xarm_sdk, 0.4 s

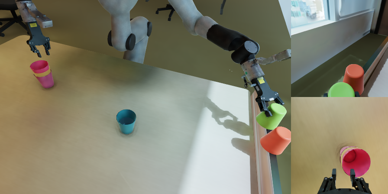R 403 -201 164, 21 20 -96, 93 -34 14, 31. L 361 796 145, 69 59 -42, 65 -76 0, 61. Camera 919 454 619, -67 -19 -72, -33 94 5
right.set_servo_cartesian([402.6, -201.1, 163.6, 171.8, -15.0, 72.3])
right.set_gripper_position(376)
left.set_servo_cartesian([360.6, 795.9, 145.5, -180.0, -65.1, 40.2])
left.set_gripper_position(746)

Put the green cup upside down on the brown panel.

right.set_servo_cartesian([405.2, -196.0, 143.8, 172.2, -15.0, 72.3])
right.set_gripper_position(362)
left.set_servo_cartesian([361.8, 813.4, 138.7, -180.0, -65.2, 40.1])
left.set_gripper_position(618)
